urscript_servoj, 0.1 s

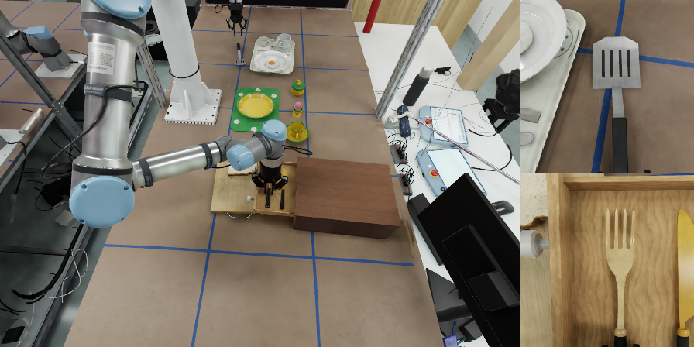R joints 55 -97 110 -79 121 -44, 412 -589 110, -1 -10 -99, 100 -6 0, 24. L joints -16 -52 -98 -190 -100 -3, 177 597 91, 6 -41 -91, -99 -15 0, 40. Camera 400 -1124 1003, -2 57 -82, 100 5 0
servoj([0.9526, -1.6934, 1.9122, -1.3760, 2.1095, -0.7714]) # right
rq_move(184) # right
servoj([-0.2809, -0.9134, -1.7069, -3.3135, -1.7523, -0.0550]) # left
rq_move(139) # left

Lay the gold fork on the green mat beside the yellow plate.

servoj([0.9563, -1.6947, 1.9155, -1.3802, 2.1109, -0.7753]) # right
rq_move(255) # right
rq_move(138) # left
